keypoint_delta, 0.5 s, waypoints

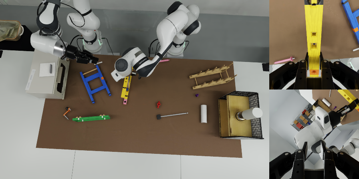R -221 933 431, 94 23 -26, 4 66 75, 34. L -54 1197 450, 4 98 21, -98 0 17, 25. Camera 1449, 0 96 27, 100 0 0

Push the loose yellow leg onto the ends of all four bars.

R515728470510438533506479484 L501499501524500496475500504
